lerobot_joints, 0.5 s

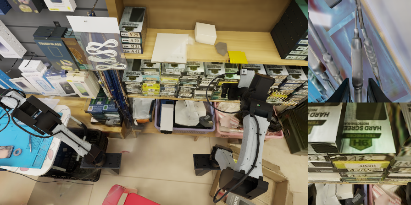R joints -19 52 65 -48 -14 -11, 276 -350 256, 82 -3 -57, -2 -100 1, 98. L joints 61 118 98 -57 2 5, 222 689 41, 13 18 -98, 83 -56 1, 21. Camera -187 3 874, 52 2 -86, 1 -100 -1
{"right_j1.pos": -18.9, "right_j2.pos": 52.1, "right_j3.pos": 64.7, "right_j4.pos": -48.2, "right_j5.pos": -14.2, "right_j6.pos": -10.7, "right_grip.pos": 100, "left_j1.pos": 61.3, "left_j2.pos": 118.2, "left_j3.pos": 98.1, "left_j4.pos": -57.1, "left_j5.pos": 1.8, "left_j6.pos": 4.5, "left_grip.pos": 21}

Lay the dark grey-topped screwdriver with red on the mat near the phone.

{"right_j1.pos": -18.9, "right_j2.pos": 52.1, "right_j3.pos": 64.7, "right_j4.pos": -48.2, "right_j5.pos": -14.2, "right_j6.pos": -10.7, "right_grip.pos": 100, "left_j1.pos": 61.1, "left_j2.pos": 119.5, "left_j3.pos": 96.0, "left_j4.pos": -54.0, "left_j5.pos": 1.8, "left_j6.pos": 4.5, "left_grip.pos": 21}
